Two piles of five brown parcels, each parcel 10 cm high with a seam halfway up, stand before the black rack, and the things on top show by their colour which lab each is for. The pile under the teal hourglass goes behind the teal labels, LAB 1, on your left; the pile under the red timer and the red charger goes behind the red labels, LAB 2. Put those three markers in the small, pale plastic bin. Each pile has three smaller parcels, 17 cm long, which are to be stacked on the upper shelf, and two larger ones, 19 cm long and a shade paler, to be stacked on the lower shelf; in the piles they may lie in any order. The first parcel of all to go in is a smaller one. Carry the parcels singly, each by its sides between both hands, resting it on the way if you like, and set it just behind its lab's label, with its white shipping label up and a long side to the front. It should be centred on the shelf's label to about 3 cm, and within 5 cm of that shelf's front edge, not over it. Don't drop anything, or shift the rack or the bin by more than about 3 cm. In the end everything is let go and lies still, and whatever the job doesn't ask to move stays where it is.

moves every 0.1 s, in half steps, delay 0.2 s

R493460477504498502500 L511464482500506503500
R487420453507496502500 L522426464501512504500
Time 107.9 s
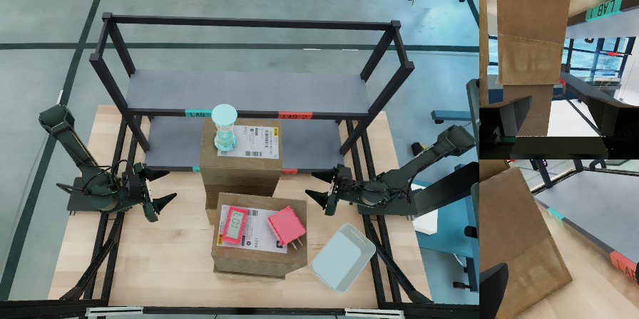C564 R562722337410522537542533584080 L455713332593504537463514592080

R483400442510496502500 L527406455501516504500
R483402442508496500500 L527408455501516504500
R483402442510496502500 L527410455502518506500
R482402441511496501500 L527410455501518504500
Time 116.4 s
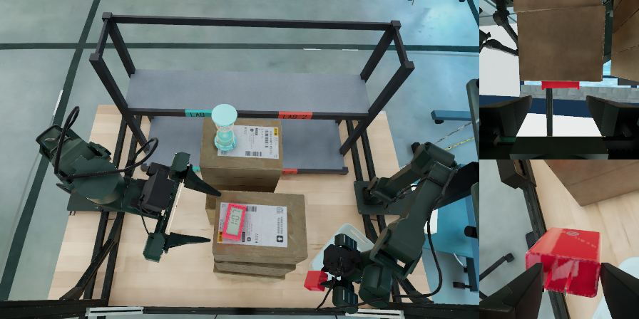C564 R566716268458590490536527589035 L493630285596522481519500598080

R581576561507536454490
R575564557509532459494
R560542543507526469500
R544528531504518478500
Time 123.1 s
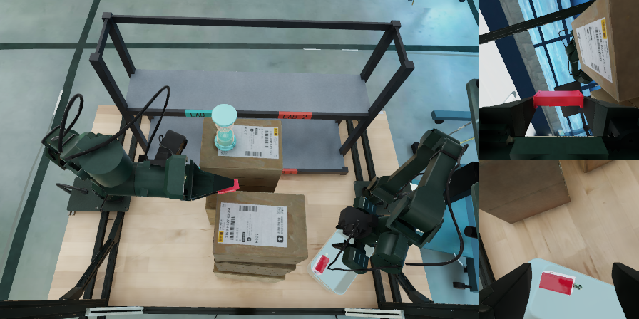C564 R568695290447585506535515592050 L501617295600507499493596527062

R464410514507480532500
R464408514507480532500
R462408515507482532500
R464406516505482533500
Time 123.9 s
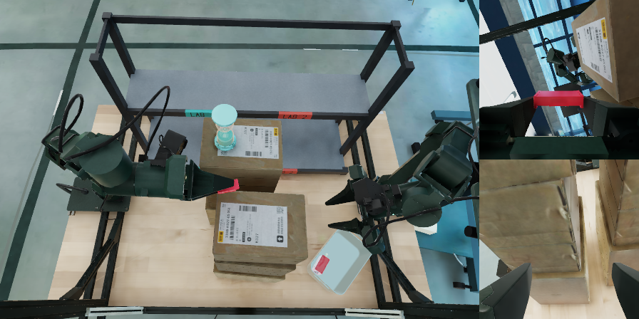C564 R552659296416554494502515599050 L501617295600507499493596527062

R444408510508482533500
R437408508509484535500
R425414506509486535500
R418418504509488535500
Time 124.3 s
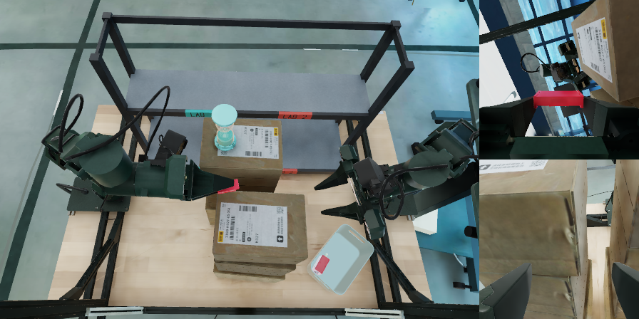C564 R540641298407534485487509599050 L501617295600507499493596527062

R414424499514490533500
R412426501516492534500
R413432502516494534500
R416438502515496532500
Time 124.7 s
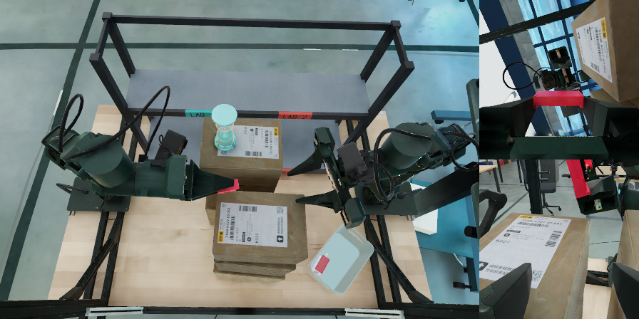C564 R522625299403514480480497598050 L501617295600507499493596527062

R451466499510498518500
R484488501502500506500
hold
hold
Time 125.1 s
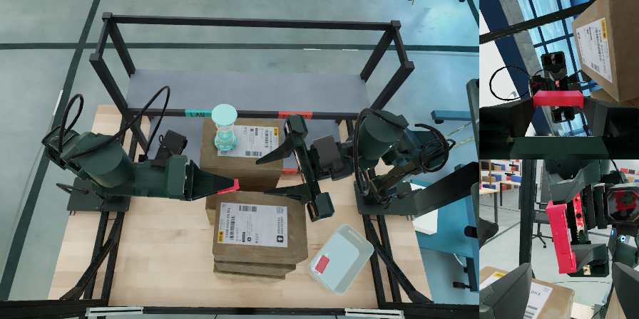C564 R511618300402502479479487597050 L501617295600507499493596527062

hold
hold
R489500497501500504500 L500500500497500500490
R476502494502500509500 L500498503494500500490
R469504495504500510500 L500500503493500498490
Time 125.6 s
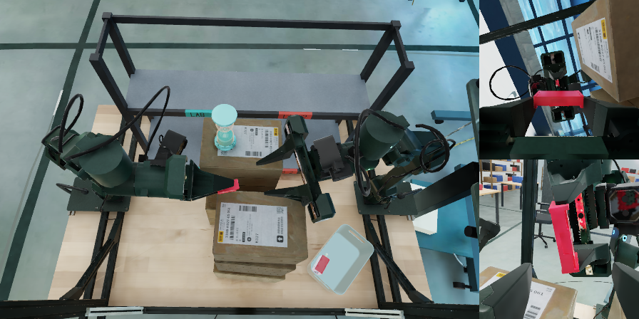C564 R511618300402501478478488597050 L501617295600507499493596527062

R469504495504502510500 L501500501493500498490
R471502494502500509500 L499500501494500500490
R472502493502500509500 L499500501494500500490
R471502494501500507500 L499500501493500498490
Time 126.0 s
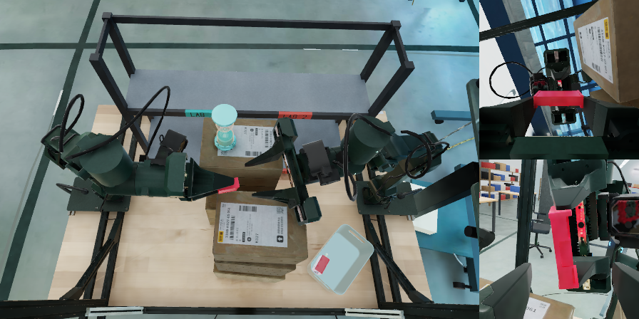C564 R505618299402494479480484597050 L501617295600507499494597524062

R471500494 L501500501492500500490
R469500495 L499498501492500500490
R471498494501502501500 L500498503494498500490
R471498491 L501500501494498500490
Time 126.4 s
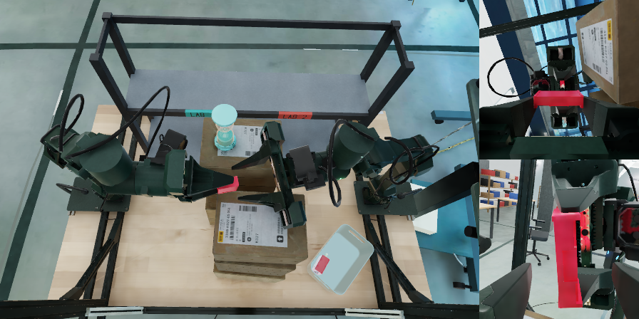C564 R499618297403492479481483597050 L501617295600506499494598519062

R479500495 L500500503
R490500498500500500460
R500498500499500501460
R500502500500500500468
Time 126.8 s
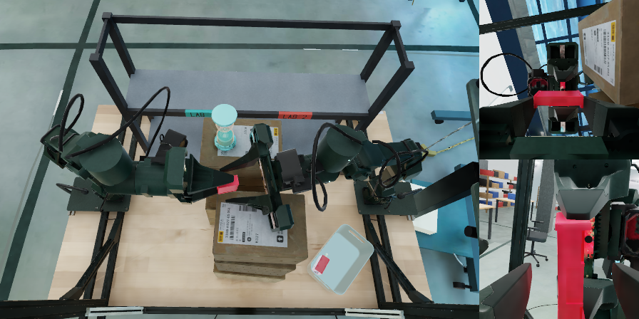C564 R495618296403491479481483597038 L501617295600506499494598517062

R499502501500500500487
R499500501500500500494
R499500501500500500494
R500502500500500500494
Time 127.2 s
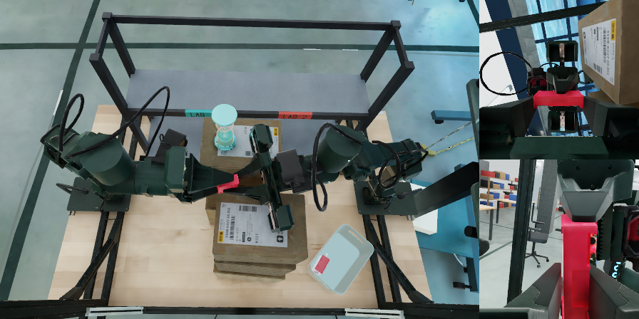C564 R495618296403491479481483597013 L501617296600506500494598516062

L500502497500502500519
L500502497500502500519
L501500499500500500515
hold
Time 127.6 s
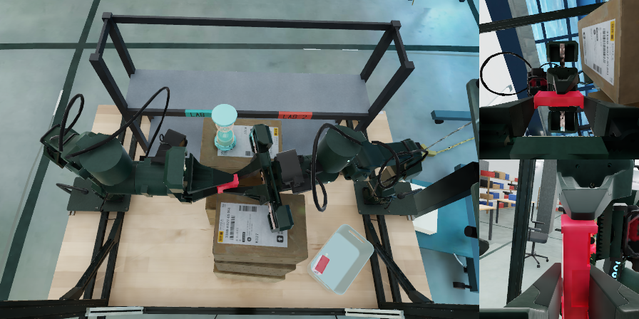C564 R495619296403491479481483597013 L500617295600506499495599516077

hold
hold
hold
R524484503 L476484497
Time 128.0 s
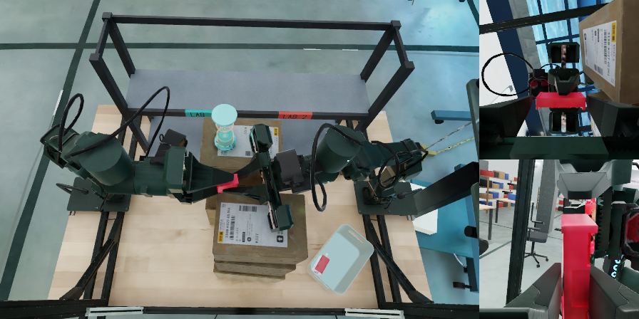C564 R495619296403491479481483597013 L500617295600505499495599516079

R548466506 L452468494
R571446496487502506490 L444448512510500491500
R582438483475502511490 L453440528519498483500
R582440475468502512490 L456438534525498477500
R585436475469502514490 L454438533525498477500
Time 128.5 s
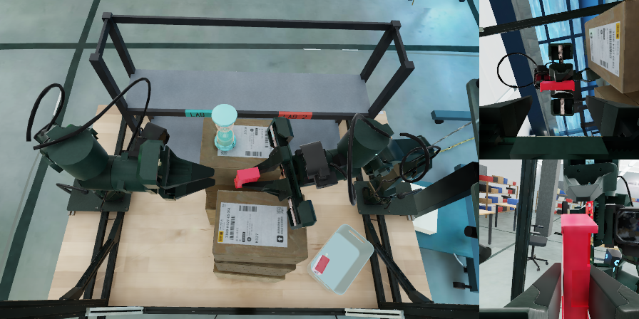C564 R507609295403486481482490598013 L491608297600500499500597523079

R583438479469502514490 L456438531525496477500
R582438478469502514490 L456438534527494479500
R582440478469502514490 L456438534525494477500
R582438478469500514490 L454436536525494477500
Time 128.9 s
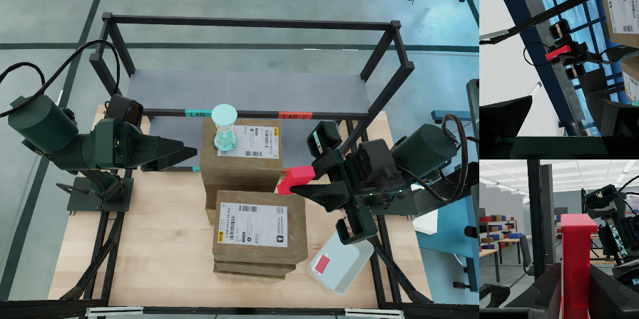C564 R523597289405473487484508598013 L483595304599484500514591540079

R579440480472498514490 L456438531524492479500
R575444479475498514490 L457442530522492480500
R546464491484500509490 L475464520513496488500
R514488498 L491488508
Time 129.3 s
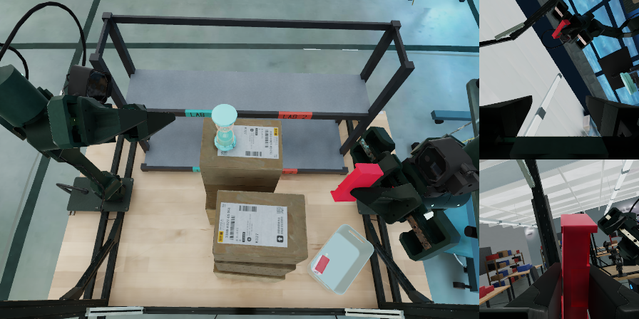C564 R540584284408461493482526595013 L474583310595470501525580555079

hold
hold
hold
hold
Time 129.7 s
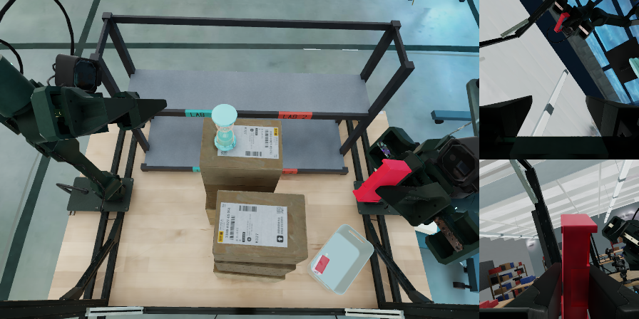C564 R542583284409460494482528594013 L473582311595469500526578557079

L499496501
hold
hold
hold
L503504497
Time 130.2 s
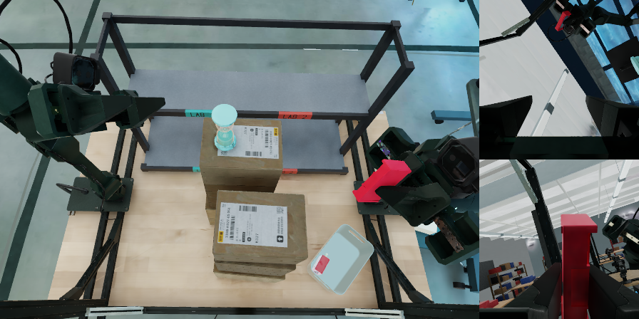C564 R542583283409460494482528594013 L473581312595468501526578557079

L500502500
hold
hold
hold
